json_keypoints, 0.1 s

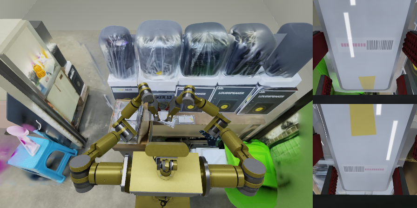R 446 -13 355, 0 37 -93, -100 2 0, 83. L 449 36 352, -2 -26 -96, 100 -3 -1, 76. Camera -128 23 1432, 53 3 -85, 2 -100 -2
{"right": {"points": [445.6, -57.1, 467.1, 497.7, -14.3, 355.2, 394.7, -12.3, 355.5]}, "left": {"points": [450.4, 67.8, 467.6, 496.4, 34.8, 351.4, 400.7, 37.6, 352.2]}}

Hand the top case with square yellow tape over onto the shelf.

{"right": {"points": [445.5, -57.0, 464.8, 497.0, -13.9, 352.8, 394.0, -12.0, 353.5]}, "left": {"points": [450.4, 67.8, 467.6, 490.7, 34.9, 351.5, 406.3, 37.4, 352.2]}}
